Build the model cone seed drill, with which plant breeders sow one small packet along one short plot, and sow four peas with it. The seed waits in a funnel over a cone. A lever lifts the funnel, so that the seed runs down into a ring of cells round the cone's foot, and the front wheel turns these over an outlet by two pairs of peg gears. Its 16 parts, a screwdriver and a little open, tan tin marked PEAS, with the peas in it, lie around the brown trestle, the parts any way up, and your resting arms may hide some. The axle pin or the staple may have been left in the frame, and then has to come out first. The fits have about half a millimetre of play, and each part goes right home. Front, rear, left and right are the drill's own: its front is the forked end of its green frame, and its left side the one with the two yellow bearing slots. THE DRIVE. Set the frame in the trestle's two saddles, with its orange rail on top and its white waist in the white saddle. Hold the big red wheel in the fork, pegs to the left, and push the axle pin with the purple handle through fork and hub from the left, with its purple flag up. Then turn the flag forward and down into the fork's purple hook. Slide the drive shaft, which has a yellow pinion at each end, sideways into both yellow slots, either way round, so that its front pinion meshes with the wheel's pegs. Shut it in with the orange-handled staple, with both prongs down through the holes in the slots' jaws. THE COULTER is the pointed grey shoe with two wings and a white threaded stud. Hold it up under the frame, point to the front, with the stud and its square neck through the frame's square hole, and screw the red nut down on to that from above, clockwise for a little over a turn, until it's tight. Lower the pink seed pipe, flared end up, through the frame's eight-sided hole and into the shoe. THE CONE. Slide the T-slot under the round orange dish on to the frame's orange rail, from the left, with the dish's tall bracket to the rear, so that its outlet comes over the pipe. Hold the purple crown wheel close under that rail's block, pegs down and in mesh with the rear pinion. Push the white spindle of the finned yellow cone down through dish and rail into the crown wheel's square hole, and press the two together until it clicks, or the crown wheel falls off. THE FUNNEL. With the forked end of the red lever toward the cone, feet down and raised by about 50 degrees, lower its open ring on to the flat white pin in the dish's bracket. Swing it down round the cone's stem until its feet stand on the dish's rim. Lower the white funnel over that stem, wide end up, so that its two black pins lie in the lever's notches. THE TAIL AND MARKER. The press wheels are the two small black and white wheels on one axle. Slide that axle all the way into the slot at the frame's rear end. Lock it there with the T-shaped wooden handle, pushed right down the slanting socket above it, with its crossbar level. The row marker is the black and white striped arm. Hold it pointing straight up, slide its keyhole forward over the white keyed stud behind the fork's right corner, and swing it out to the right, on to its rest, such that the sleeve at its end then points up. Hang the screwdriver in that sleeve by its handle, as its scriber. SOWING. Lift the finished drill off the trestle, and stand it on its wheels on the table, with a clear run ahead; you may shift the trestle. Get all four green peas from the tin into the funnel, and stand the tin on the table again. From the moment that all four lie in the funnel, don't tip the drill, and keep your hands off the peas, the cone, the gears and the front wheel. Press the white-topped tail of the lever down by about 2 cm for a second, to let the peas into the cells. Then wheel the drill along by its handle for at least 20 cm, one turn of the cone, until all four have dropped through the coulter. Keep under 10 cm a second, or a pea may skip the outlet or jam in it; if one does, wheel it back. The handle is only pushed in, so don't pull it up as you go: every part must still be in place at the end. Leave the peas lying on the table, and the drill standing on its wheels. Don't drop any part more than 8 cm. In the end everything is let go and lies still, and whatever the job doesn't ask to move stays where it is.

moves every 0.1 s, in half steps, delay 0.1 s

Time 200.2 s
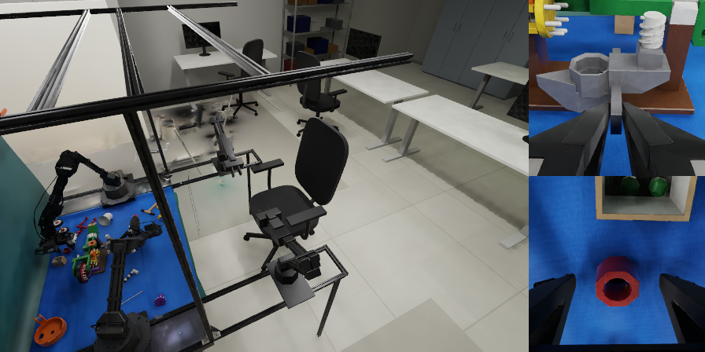C539 R240794450500600499404500471057 L308778448406515469469499595007

L497510501
L496510500
L497506501
L497504501
hold
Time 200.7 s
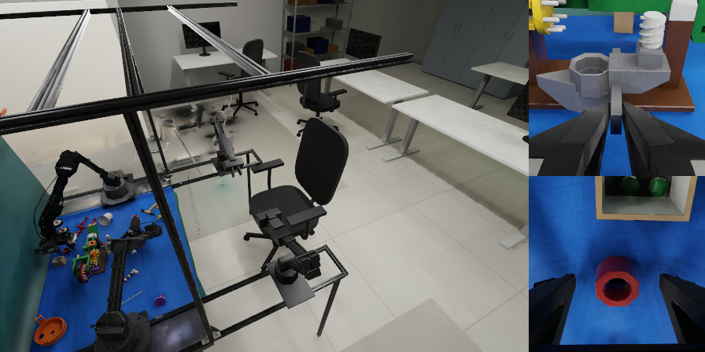C539 R240794450500600499404500471057 L308779448406514469469500595007

hold
hold
hold
R499500497500500500460
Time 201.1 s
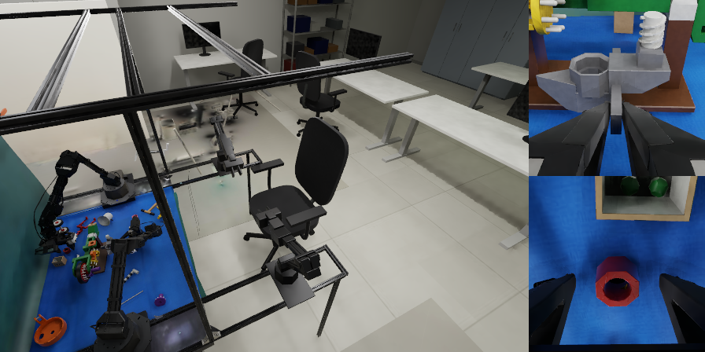C539 R240794450500600499404500471057 L308779448406514469469500595007

R500502500500500500460
R500500500500500500460
R499500497500500500473
R500500500500500500474
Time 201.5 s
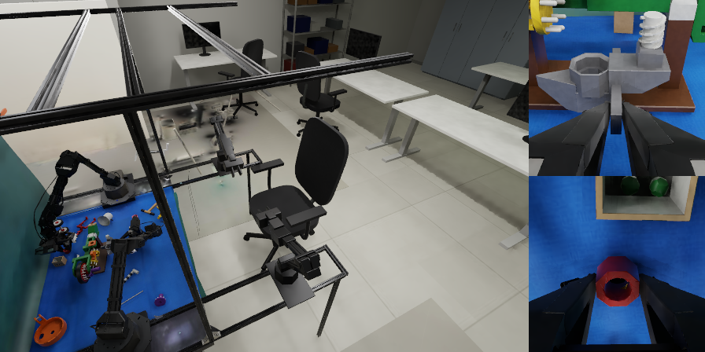C539 R240794450500600500404500471027 L308779448406514469469500595007

R500500500500500500474
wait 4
R502488505503500499490 L488506497
R504474511505500498490 L475510493
R522454504505488498490 L466516488
R541436488500478500490 L463520485
